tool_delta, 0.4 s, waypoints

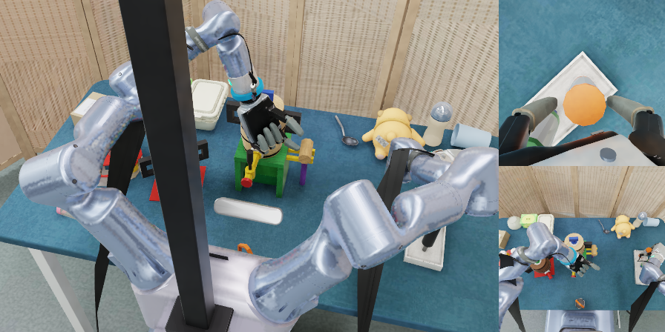R 490 928 846, -12 96 23, 88 0 48, 50, tips 3 65 133, 5 135 140, -7 87 84, -25 86 81, -44 91 80. L 105 733 779, 82 17 -54, -3 96 26, 49, tips -1 59 137, 1 129 145, 11 83 87, 29 84 82, 48 90 80. Camera 1050, 0 72 69, 100 0 0

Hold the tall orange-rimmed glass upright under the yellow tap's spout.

R501501504501501500474t500505499i500495499 L500500500500500500507t500501500i500499500
